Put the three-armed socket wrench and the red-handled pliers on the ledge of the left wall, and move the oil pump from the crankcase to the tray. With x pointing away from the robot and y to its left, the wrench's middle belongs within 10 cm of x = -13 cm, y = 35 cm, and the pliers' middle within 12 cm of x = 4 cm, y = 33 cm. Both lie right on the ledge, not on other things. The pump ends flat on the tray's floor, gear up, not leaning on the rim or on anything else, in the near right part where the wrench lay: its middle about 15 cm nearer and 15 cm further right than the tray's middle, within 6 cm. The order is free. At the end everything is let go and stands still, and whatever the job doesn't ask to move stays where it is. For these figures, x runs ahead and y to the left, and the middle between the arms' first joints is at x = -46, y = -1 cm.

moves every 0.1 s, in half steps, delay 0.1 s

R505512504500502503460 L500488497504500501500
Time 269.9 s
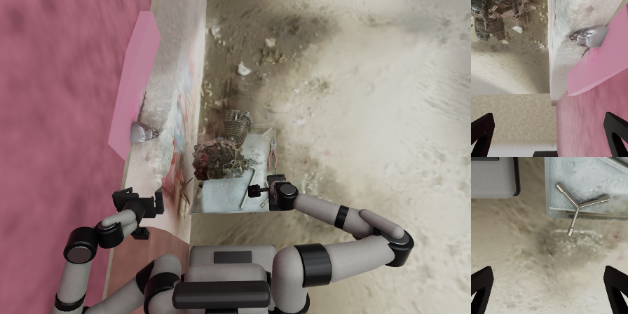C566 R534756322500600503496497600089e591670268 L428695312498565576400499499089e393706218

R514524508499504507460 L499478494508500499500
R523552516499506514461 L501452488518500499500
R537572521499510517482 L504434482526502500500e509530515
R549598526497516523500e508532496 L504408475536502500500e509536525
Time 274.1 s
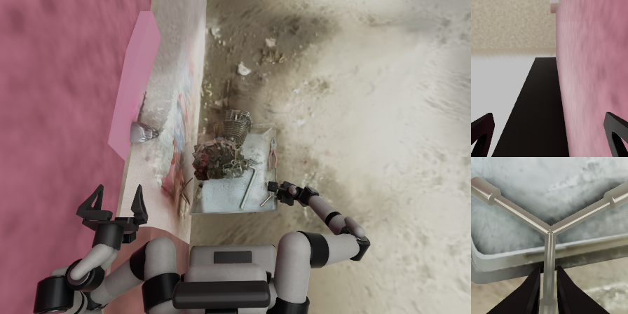C566 R546817339460591506523503597013e584710273 L428650300499510599400498499089e393713234

R499462502505498504490
R495446503507496511490
R493446505507496513490
R491452505507496513490
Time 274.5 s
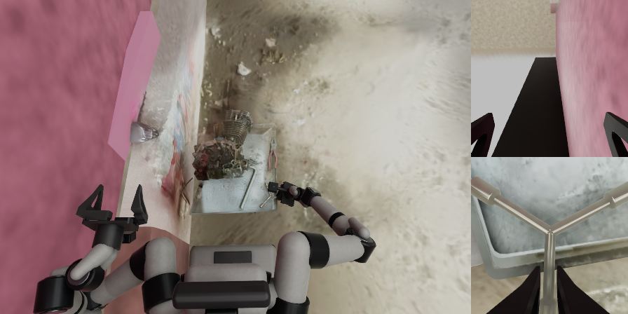C566 R545812337457590506521503598013e587707272 L428650300499510599400498499089e393713234

R491466505507496511490
R492474507507498508490
R497484508
R497488508
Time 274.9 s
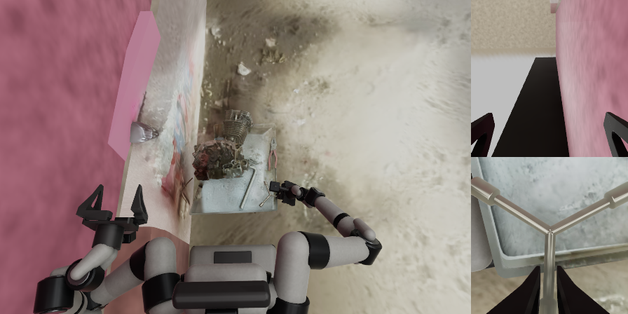C566 R544807337452587508518501598013e589704270 L428650300499510599400498499089e393713234

R497490508
R498492506
R497490508
R498492506
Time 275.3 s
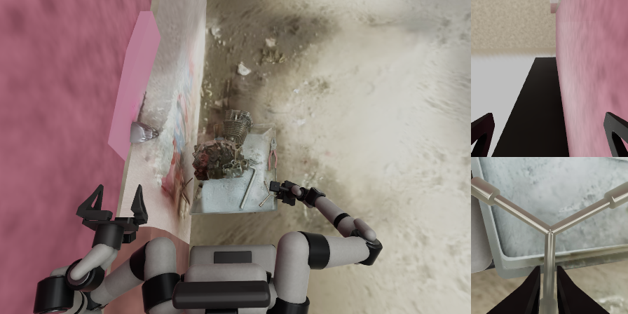C566 R544806337451587508518501598013e589703270 L428650300499510599400498499089e393713234

R499494504
R499496504
R500498503
hold
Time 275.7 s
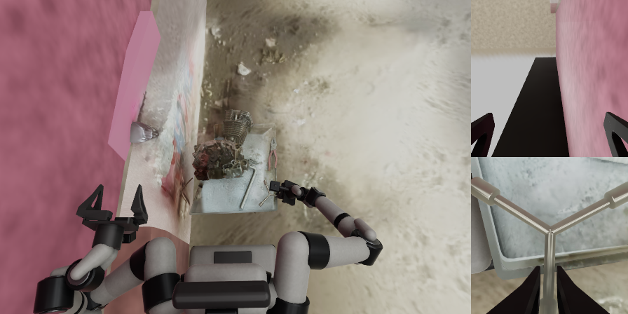C566 R543806337451587509519501598013e589703270 L428650300499510599400498499089e393713234

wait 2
R488492499
R477486497498498499490
R452474493498496499490
R440468486498496499490
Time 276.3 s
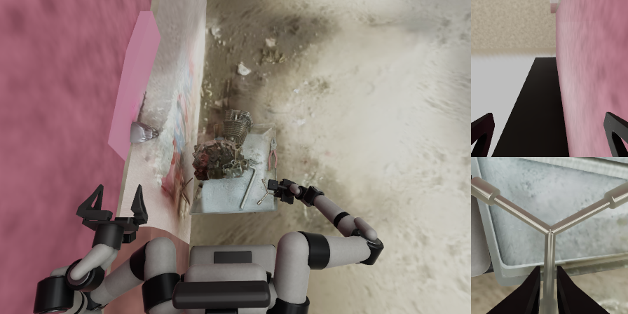C566 R541803339450586510518499598013e589702270 L428650300499510599400498499089e393713234

R414454480499494502490
R403446484498494499490
R393438484498492499490
R387436485500492500490
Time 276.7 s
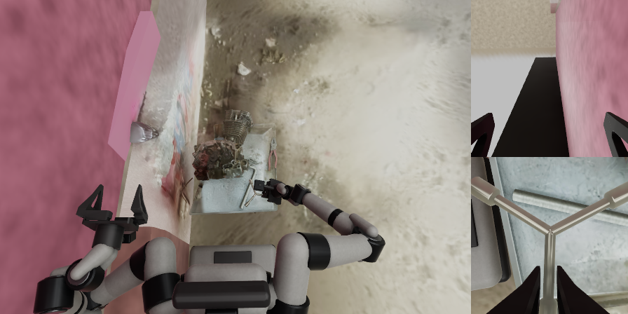C566 R523793335451587506514501599013e588699272 L428650300499510599400498499089e393713234

R381434483502492501490
R384436482500492500490
R382436481500490500490
R381434483500490500490
